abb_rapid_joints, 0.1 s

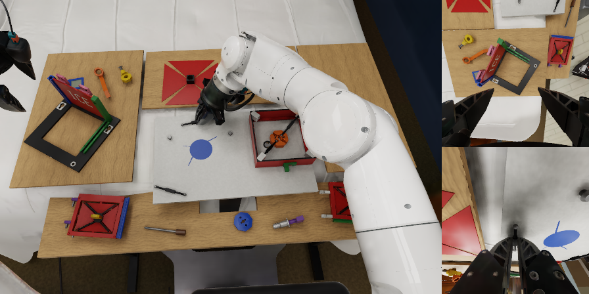R joints 5 -94 -53 -36 -97 1 -63, 518 86 49, -11 49 -87, -98 -22 0, 7. L joints -45 -56 82 -53 -59 -13 -80, 478 447 249, 0 0 -100, -100 -2 0, 83. Camera 89 34 735, 44 -2 -90, -4 -100 0
T_ROB_R: MoveAbsJ [5.1,-94.2,-53.4,-36.3,-97.2,0.5,-62.6], vmax, fine, tool0;
T_ROB_R: g_MoveTo 7.2;
T_ROB_L: MoveAbsJ [-44.6,-55.9,82.4,-52.8,-59.4,-13.1,-80.5], vmax, fine, tool0;
T_ROB_L: g_MoveTo 82.6;

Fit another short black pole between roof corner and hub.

T_ROB_R: MoveAbsJ [5.3,-94.1,-53.3,-36.3,-97.1,0.5,-62.7], vmax, fine, tool0;
T_ROB_R: g_MoveTo 0.0;
